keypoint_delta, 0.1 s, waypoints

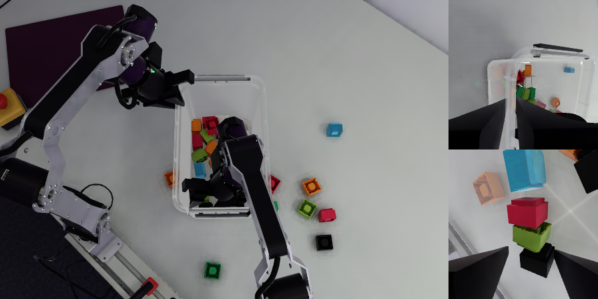R -43 940 229, -44 87 -21, 89 46 2, 54. L -96 806 412, 47 88 0, 88 -47 1, 10. Camera 970, 0 93 36, 100 0 0

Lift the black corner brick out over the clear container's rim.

R500500500537519501462481499 L500499501492504500509495501
